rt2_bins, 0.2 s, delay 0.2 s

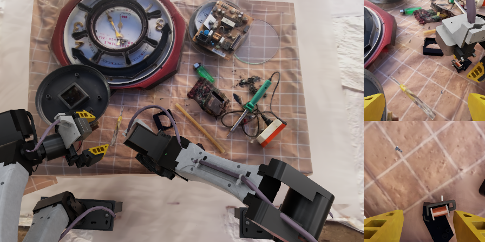R 188 81 30, 22 31 -93, 80 -60 -1, 46. L 207 214 127, 46 -73 -51, -85 -53 1, 79. Camera 61 -11 814, 26 1 -96, 5 -100 0

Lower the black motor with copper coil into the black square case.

0 128 128 127 129 128 128 133 128 128 128 128 128 128 43
